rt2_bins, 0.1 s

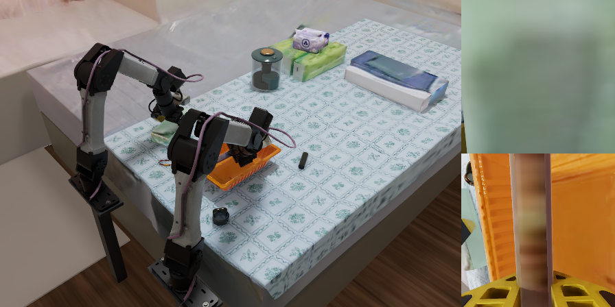R 386 -9 94, 28 66 -69, -4 -71 -70, 13. L 382 318 27, 29 11 -95, 34 -94 0, 94. Camera -325 -769 943, 52 57 -64, 74 -67 0

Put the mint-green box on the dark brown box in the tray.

0 128 128 128 128 128 128 255 128 128 128 128 128 128 1
